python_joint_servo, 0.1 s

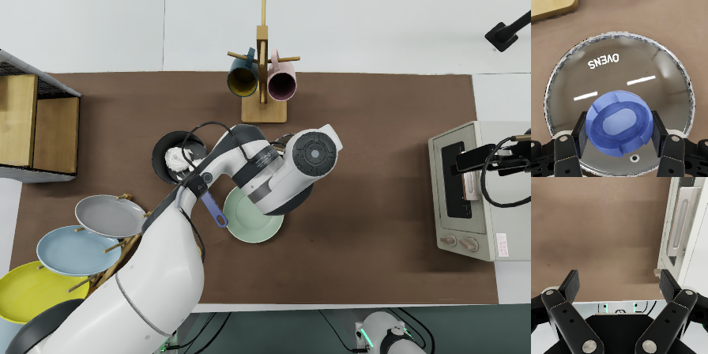R joints 1 -1 -3 -94 -1 86 2, 519 -413 322, -13 -2 -99, -2 -100 2, 88. L joints -36 40 -14 -73 18 122 -36, 598 -95 86, 18 -5 -98, -26 -97 0, 60. Camera 458 -4 749, 12 0 -99, -1 -100 0
right.servo_j([0.017, -0.012, -0.044, -1.644, -0.010, 1.494, 0.027])
right.gripper.move(0.088)
left.servo_j([-0.637, 0.690, -0.249, -1.275, 0.311, 2.126, -0.628])
left.gripper.move(0.060)

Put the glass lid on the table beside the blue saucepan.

left.servo_j([-0.653, 0.755, -0.242, -1.183, 0.314, 2.101, -0.630])
left.gripper.move(0.019)
